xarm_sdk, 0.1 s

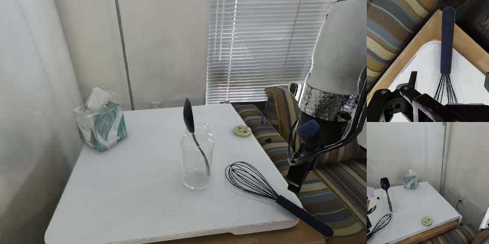R 418 48 100, -1 -1 -100, -10 100 -1, 88. Camera 321 458 453, 66 -55 -51, -65 -76 -2
arm.set_servo_cartesian([417.8, 47.8, 100.0, -179.6, -0.5, -174.4])
arm.set_gripper_position(850)

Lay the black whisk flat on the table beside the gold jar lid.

arm.set_servo_cartesian([426.7, 54.8, 70.1, -179.7, 0.2, -175.4])
